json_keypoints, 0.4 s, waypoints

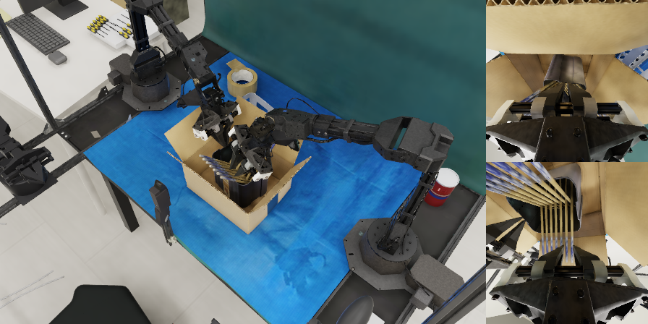R -136 -66 186, -32 30 -90, -36 -92 -18, 16. L -64 50 144, -5 -33 -94, 100 2 -6, 0. Camera -617 -523 1074, 46 41 -79, 67 -74 0
{"right": {"points": [-97.6, -102.7, 293.9, -129.7, -49.7, 189.5, -142.7, -82.7, 183.0]}, "left": {"points": [-59.0, 89.0, 257.0, -54.4, 50.0, 143.2, -74.4, 49.6, 144.3]}}

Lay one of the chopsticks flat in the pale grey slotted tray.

{"right": {"points": [-110.2, -105.0, 270.2, -142.9, -53.4, 165.4, -155.4, -86.1, 159.2]}, "left": {"points": [-57.7, 87.9, 251.9, -53.0, 51.4, 137.2, -72.9, 50.8, 138.3]}}
